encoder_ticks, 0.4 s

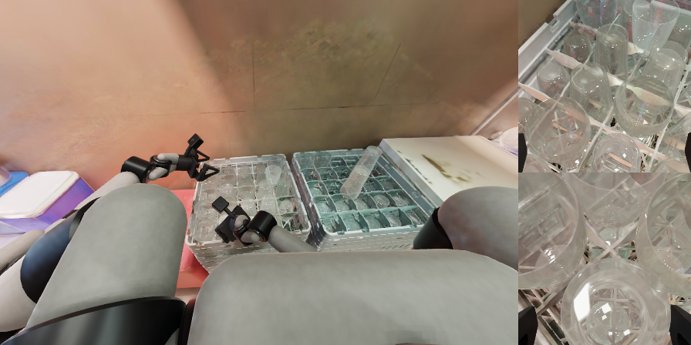R joints 9 9 -57 -111 -5 55 1, 369 185 825, 41 57 -72, 81 -59 -1, 74. L joints 1 63 1 -113 35 19 -49, 547 243 968, 47 -70 -53, -83 -56 0, 89. Torso joints 688. Base. Camera 64 61 1410, 70 -1 -71, -2 -100 0
2149,2151,1403,790,1993,2676,2059,74,2054,2760,2060,766,2442,2263,1489,89,688,0,0,2048

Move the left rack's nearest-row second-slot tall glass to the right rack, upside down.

2165,2128,1416,816,1949,2664,2028,71,2054,2760,2060,766,2442,2263,1489,90,688,0,0,2048
